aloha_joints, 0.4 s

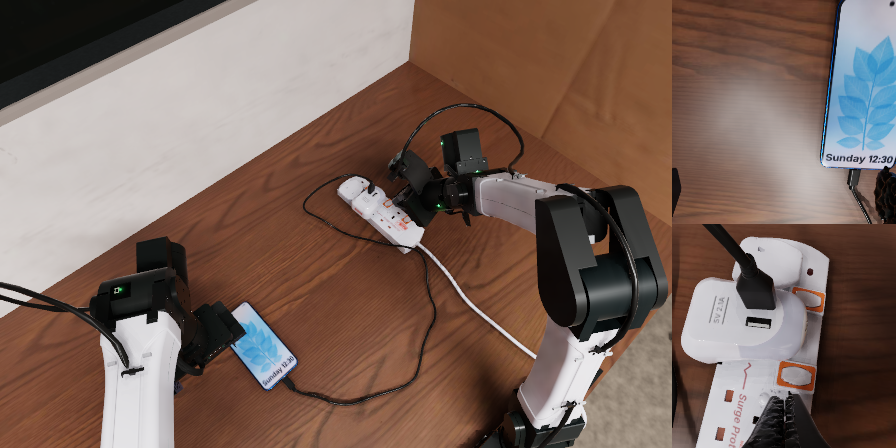R joints -29 111 65 -11 -29 -34, 430 -407 65, 65 17 -74, 22 -98 -2, 0. L joints -28 132 124 -83 1 -27, 399 50 115, -2 1 -100, 2 -100 -1, 89. Camera 144 -3 784, 39 -33 -86, -66 -75 -1
[-0.483, 2.311, 2.171, -1.445, 0.010, -0.478, 0.99, -0.513, 1.933, 1.142, -0.199, -0.500, -0.590, 0.00]

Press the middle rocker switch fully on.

[-0.483, 2.311, 2.171, -1.445, 0.010, -0.478, 1.00, -0.489, 1.983, 1.168, -0.151, -0.473, -0.559, 0.00]
